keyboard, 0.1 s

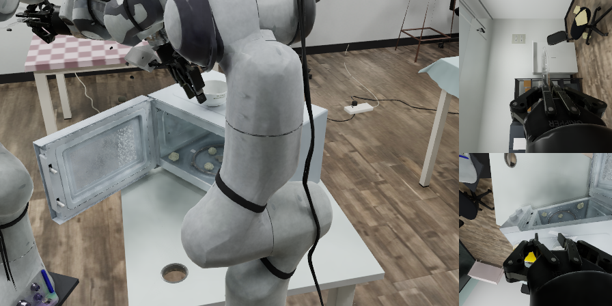R -84 520 1138, 38 92 4, -51 17 84, 55. L -564 374 1336, -96 1 28, 1 100 0, 9. Camera 852, 0 52 86, 100 0 0

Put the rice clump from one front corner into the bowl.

R> a4 f6 s3 x1 L> x9
